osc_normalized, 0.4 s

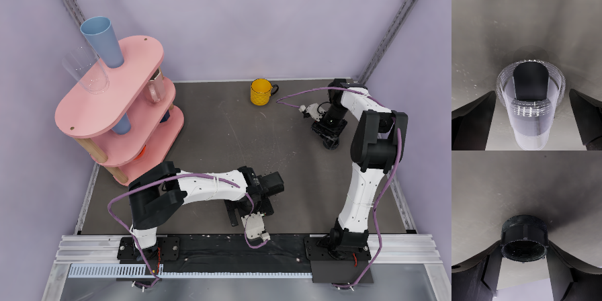R 400 -367 29, -1 1 -100, 79 -62 -2, 51. L 152 -17 23, -3 -5 -100, -28 96 -5, 88. Camera -107 21 854, 49 3 -87, 0 -100 -4

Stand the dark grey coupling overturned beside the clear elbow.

[0.000, 0.000, 0.000, 0.000, 0.000, 0.000, 0.75, 0.019, -0.012, 0.249, -0.019, 0.061, 0.069, -0.99]
